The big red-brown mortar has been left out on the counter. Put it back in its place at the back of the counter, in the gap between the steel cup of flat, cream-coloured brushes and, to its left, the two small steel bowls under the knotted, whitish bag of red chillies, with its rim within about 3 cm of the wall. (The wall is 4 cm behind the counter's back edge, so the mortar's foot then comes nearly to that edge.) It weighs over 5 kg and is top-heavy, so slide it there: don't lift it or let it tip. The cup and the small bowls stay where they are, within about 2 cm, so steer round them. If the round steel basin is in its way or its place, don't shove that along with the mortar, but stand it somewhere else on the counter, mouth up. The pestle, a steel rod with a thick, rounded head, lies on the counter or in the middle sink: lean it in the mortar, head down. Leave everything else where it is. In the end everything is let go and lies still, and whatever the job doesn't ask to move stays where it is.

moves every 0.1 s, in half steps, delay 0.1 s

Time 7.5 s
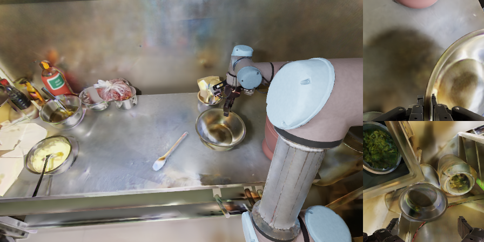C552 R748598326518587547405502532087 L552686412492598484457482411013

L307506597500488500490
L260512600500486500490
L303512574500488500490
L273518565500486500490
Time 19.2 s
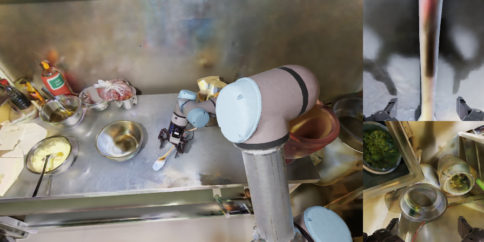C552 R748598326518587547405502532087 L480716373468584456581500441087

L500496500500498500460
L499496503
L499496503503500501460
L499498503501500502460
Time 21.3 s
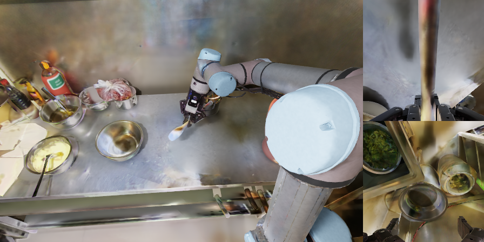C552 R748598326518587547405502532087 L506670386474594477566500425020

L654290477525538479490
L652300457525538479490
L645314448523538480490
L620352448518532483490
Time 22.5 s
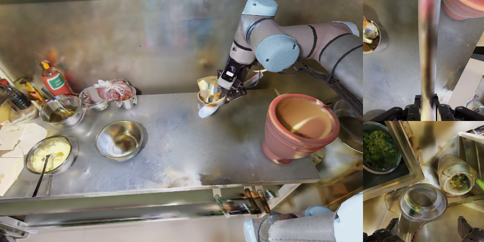C552 R748598326518587547405502532087 L537629379486599500545506411020

hold
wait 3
L512502505499506498490
L547504515495520491490
L602504528492542482490
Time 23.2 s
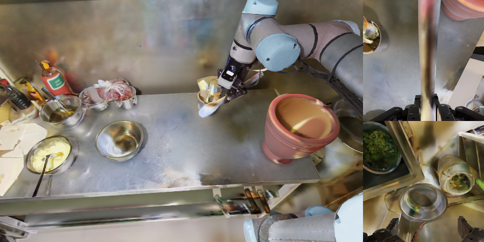C552 R748598326518587547405502532087 L537629379486599500544506410020

L665502539488568470490
L725498543487590459490
L774492537485608449490
L724492525489588458490
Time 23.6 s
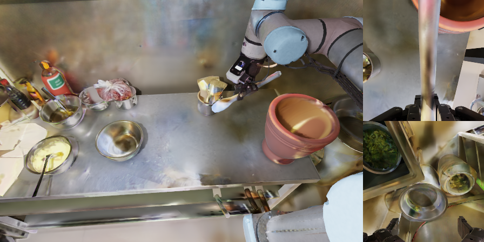C552 R748598326518587547405502532087 L554629383497600498521499402020

L743486510488594454490
L752478494489598451490
L769470478489604447490
L711474477490582457490
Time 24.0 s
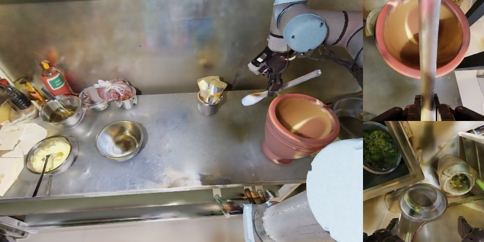C552 R748598326518587547405502532087 L584627386514599491480494402020

L699470468491576459490
L670472464492564465490
L637476468494552472490
L596484475496536480490
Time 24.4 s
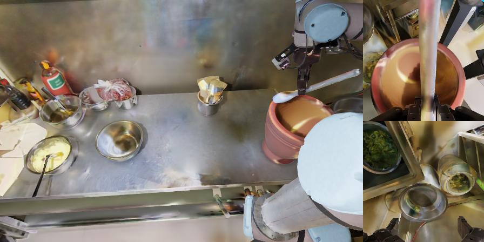C552 R748598326518587547405502532087 L609624382527594480448497415020

L558490484498522488490
L532496492499512494490
L516498496500506496490
L508500498
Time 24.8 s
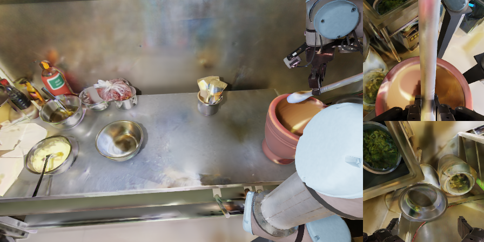C552 R748598326518587547405502532087 L618622380530592476438500421020

L504500500
hold
hold
hold
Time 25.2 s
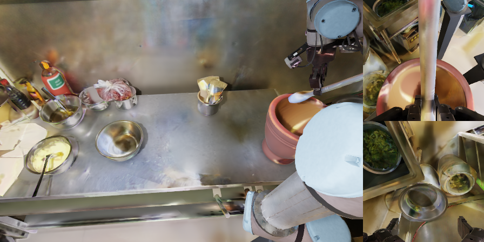C552 R748598326518587547405502532087 L619622380531592476437500422020

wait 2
L503514501
L516548500
L532596496
L546648488
L557690475
L559714458
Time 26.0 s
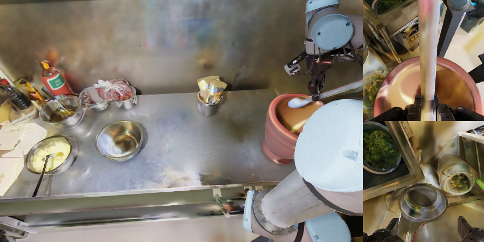C552 R748598326518587547405502532087 L622632380531592476437500422020

L556714444
L545694436
L532650441
L520600457
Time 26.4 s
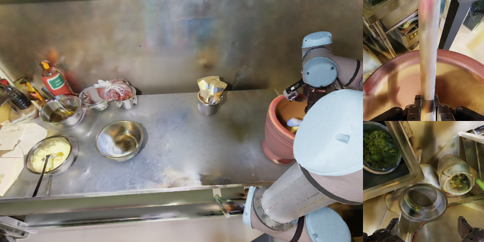C552 R748598326518587547405502532087 L629657374531592476437500422020

L510558472
L506530485
L502514492
L501508497
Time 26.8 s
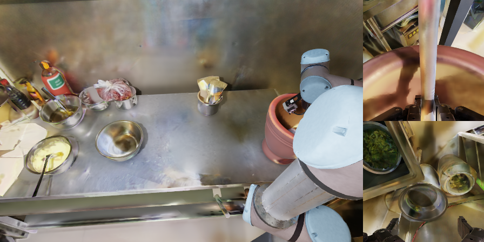C552 R748598326518587547405502532087 L631666370531592476437500422020

L499504498
hold
hold
hold
